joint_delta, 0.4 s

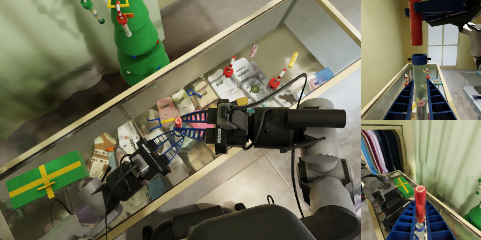R joints -28 -33 -10 -143 -84 76 -100, 321 -4 333, 34 91 -24, 94 -35 0, 15. L joints -15 63 -48 -125 -149 22 -101, 318 2 217, 41 -90 17, -91 -42 0, 22. Camera 186 31 910, 25 -6 -97, -25 -97 0

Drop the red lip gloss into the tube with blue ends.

R510503502497502499491485 L500500500500500500500478
